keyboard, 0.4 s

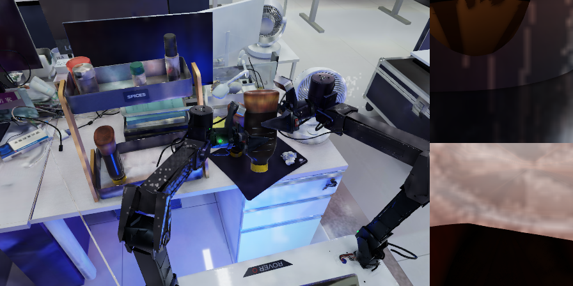R 121 502 626, -97 4 -25, -22 35 91, 88. L 129 559 616, 98 8 17, 19 -40 -90, 56. Camera 867, 0 69 73, 100 0 0

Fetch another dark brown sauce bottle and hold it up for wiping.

R> d42 w11 e5 l1 L> x41
